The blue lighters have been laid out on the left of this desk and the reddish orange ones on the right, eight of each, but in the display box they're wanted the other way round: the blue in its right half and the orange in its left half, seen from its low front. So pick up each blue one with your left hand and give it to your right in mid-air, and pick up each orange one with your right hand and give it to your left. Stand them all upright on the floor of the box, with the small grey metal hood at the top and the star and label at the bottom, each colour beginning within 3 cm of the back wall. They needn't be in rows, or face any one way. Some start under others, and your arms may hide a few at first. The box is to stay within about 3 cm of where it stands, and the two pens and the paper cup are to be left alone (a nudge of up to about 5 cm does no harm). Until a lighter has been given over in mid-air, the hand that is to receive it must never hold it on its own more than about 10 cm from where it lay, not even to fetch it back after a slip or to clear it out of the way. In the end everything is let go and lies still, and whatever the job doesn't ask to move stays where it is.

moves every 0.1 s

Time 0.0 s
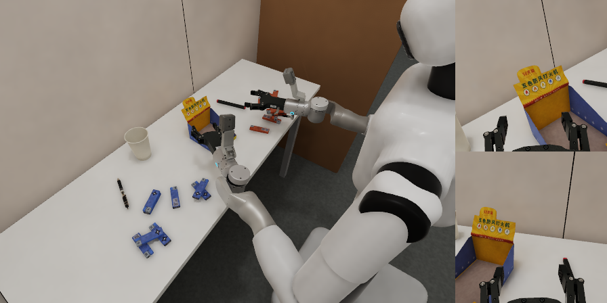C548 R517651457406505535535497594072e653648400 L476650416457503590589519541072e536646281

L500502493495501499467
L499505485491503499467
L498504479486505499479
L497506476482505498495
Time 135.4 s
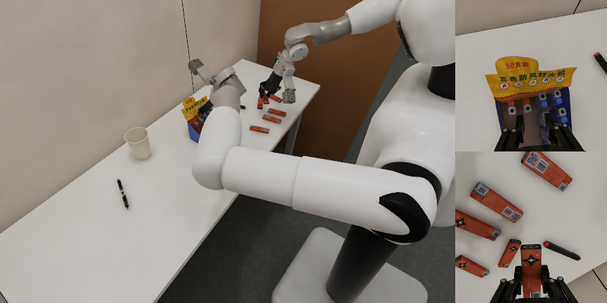C548 R536662473469592523409478466024e629566456 L475653440465579551575491566029e494592325

R487493471508484505490e508505501 L508477493503513491500
R484491469507484506490 L509479492503514491500
R483490469508484507490 L509479492503514490500
R483489471508484507490 L509480491503514490500
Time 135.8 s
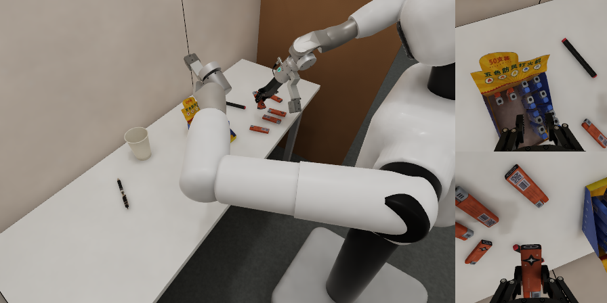C548 R529658461455586525422475443024e631566456 L480646437489580559585477547029e490588316

R485491471508484506490 L509480491503514490500
R487491472509484506490 L508481490503513491500
R487491471509483506490 L507481490503513491500
R487490472508484506490e500502500 L508481490502514490500
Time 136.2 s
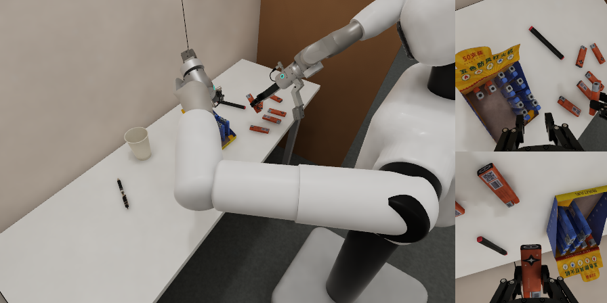C548 R523653449441577523440478423025e630565456 L486639433514578561589463527029e489586311

R487489473508484505490e499503501 L508481491502513490500
R485485472508484506490 L509482491503513490500
R484483473508484507490 L510483490503513490500
R485482474508484507490 L510485490502513490500
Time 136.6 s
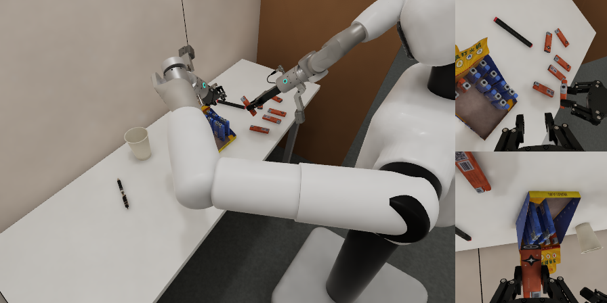C548 R516647438429569516463483409025e630565456 L491632428538571559585449507029e488583312

R488484477508486505490 L510487491501512492500e501480507
R493492485505492503490 L506492494501507495500e501480505
R494494488503495502490 L502494494500504498500
R495494489503495501490 L505495494500504498500
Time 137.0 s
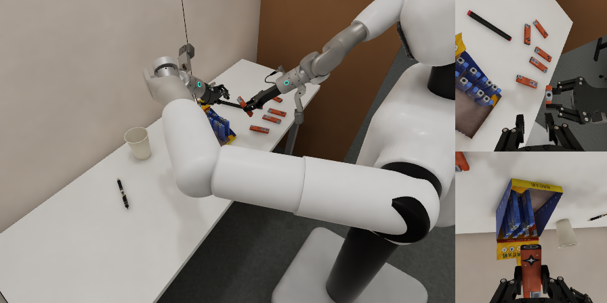C548 R513643431424564512475488404025e628564455 L495629426550567555581442497029e489578313

R494493489503495501490 L506494495501504498500
R494493492502496502490e498502500 L505495496501503498500
R495494493502497502490e499503501 L503495497500502498500e501487501
R497496496 L500497498e501485502
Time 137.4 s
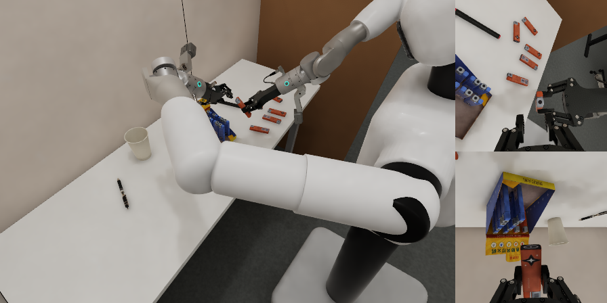C548 R511641428422562510480490403025e627564455 L497627424555565553579439493029e489576313

R497497497 L499498497
R496496496501499501490 L503496497500501500500
R496495495501498501490 L505495496
R496495495 L504495496500502499500
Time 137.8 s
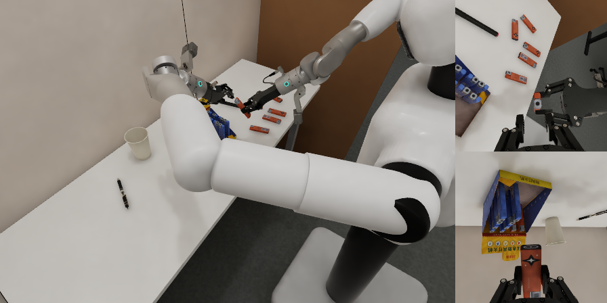C548 R511640426422562509481491402025e626564455 L499626423556565552579439492029e489573313

R496495496501499501490 L503495497e501489500
R497496499 L500498499e501489500
R498497501
R498497501
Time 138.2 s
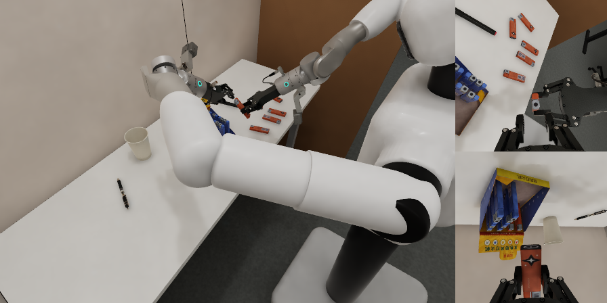C548 R510639426422562509482491402025e626563455 L499626422556564552578438492029e489571313

R498497501 L501498501
R498497501 L501498501
R499498501
hold
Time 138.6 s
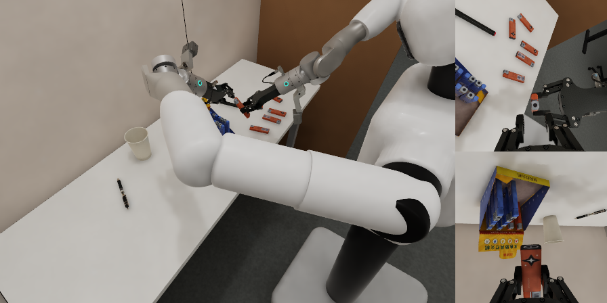C548 R510639426422561509482491402025e626563455 L499625422556564552578438492029e489571313

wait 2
L504503503
L507506506
L512511508
L514512509
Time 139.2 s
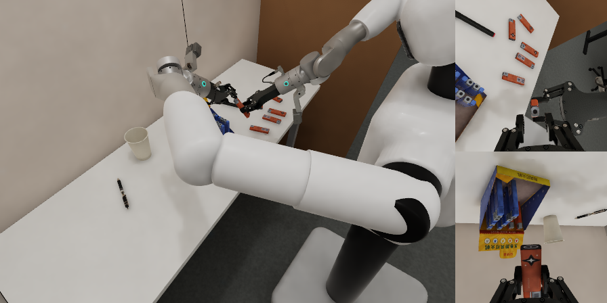C548 R510639426422561509482492402025e626563455 L502628425556565552578439492029e490572315

L512511508
L509510507e502497507
L506507505e502495506
L502506502
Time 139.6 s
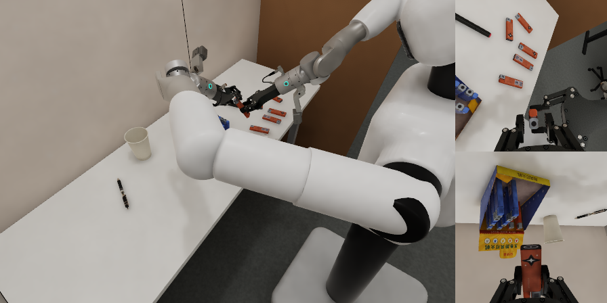C548 R510639426422561509482492402025e626563455 L506631427557564552578438491029e490572317

L501503501500500501471
L500502501500500501471
L500501500500500500483
L501501500500500500489
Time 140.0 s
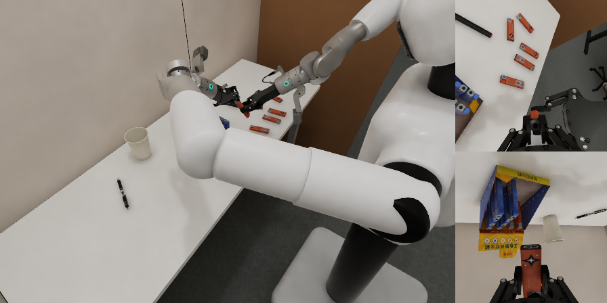C548 R510639426421561509482492402025e626563455 L506632428556565552579439491012e490572317

L500501500500500500489
L500500500500500500489
R500500500500500500516
R500500500500500500516
R507495499500500500514
R515489498 Le502493502
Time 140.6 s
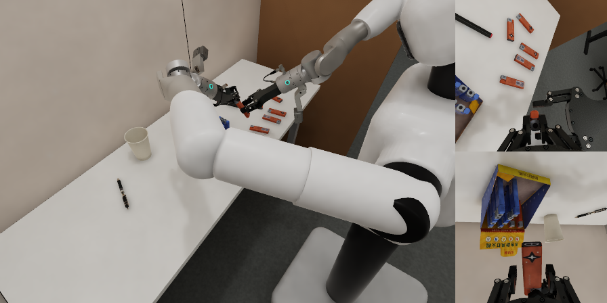C548 R511637426421561509482492402039e628563455 L506632428556564552578438491012e490572317

R523491503500500498500 L496500500e502492504
R528495509499500497500 L490499501
R528506518498501494500 L487500502500497502490
R526514523498502492500 L487502502500495503490
